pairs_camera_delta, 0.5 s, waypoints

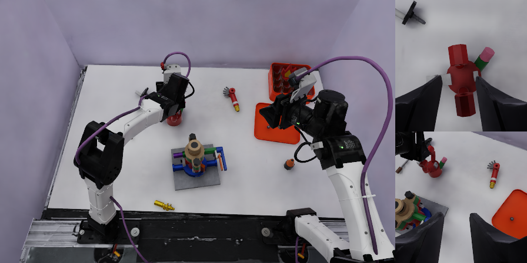R 204 -67 770, -53 -51 67, 84 -37 39, 31. L -102 -122 1027, -12 -38 92, 99 -8 10, 41. Camera 965, 0 -51 -86

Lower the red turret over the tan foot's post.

R: position x=+0 y=+0 z=+0 grip=+1 | L: position x=-4 y=-10 z=+14 rotation rx=+6.8 ry=-2.7 rz=-6.1
